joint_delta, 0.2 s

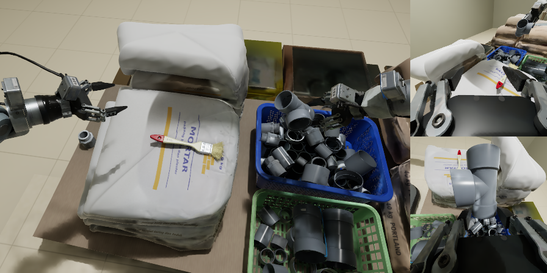R joints -97 -57 36 77 94 23 -61, 575 -225 481, 25 66 -70, 96 -7 27, 56. L joints 60 28 -13 -101 -99 -9 42, 527 293 529, 63 -70 -32, -76 -65 -8, 86. Camera 110 -5 1036, 53 8 -84, 14 -99 0

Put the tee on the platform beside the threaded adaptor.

R509496510504506499485458 L501510483490501489510501
